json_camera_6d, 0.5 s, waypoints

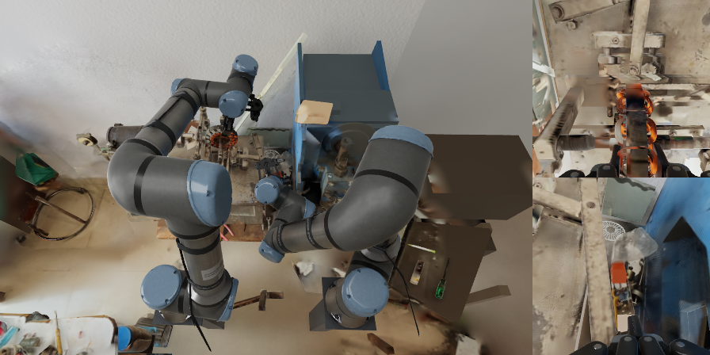R 38 15 1163, 12 -8 99, 97 -22 -14, 0. L -159 -179 1098, -32 50 80, 2 85 -53, 31. Camera 1244, -2 -52 -85
{"right": {"position": [0.038, 0.015, 1.163], "rotation": [-0.226, -0.973, -0.055, 0.966, -0.217, -0.140], "gripper": 0.000}, "left": {"position": [-0.159, -0.179, 1.098], "rotation": [0.947, 0.157, 0.282, 0.015, 0.850, -0.526], "gripper": 0.031}}

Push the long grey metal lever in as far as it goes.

{"right": {"position": [-0.009, 0.027, 1.157], "rotation": [-0.079, -0.996, -0.049, 0.969, -0.065, -0.239], "gripper": 0.000}, "left": {"position": [-0.182, -0.183, 1.092], "rotation": [0.977, -0.122, -0.174, 0.013, 0.852, -0.524], "gripper": 0.000}}
